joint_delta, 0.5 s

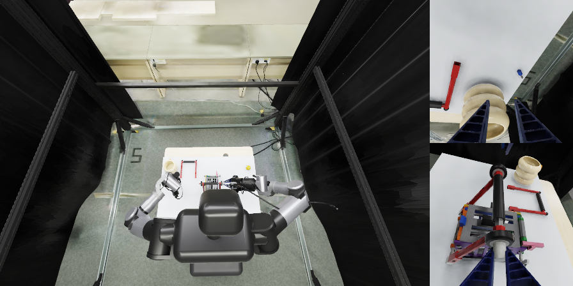R joints -59 -69 102 -100 158 23 97, 294 -81 177, 14 87 -48, 96 0 28, 15. L joints -15 47 -28 -112 24 89 -154, 331 326 128, 18 23 -96, -42 90 14, 33. Camera 40 -1 1440, 42 -1 -91, -2 -100 1

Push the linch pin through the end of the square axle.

R500500500500500500500485 L554380674624445448508499
